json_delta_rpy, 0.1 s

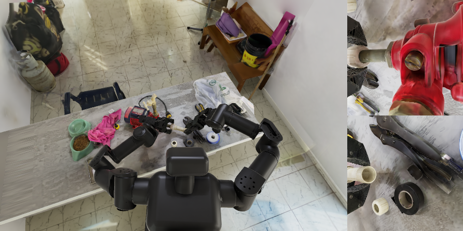R 451 -16 65, 2 59 -81, -95 26 17, 31. L 476 65 59, 33 -45 -83, 85 -24 47, 38. Camera -148 25 1228, 52 3 -85, 3 -100 -1

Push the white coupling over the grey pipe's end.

{"right": {"grip": 0.00}, "left": {"position": {"x": -0.2, "y": -0.7, "z": 0.1}, "grip": 0.00}}
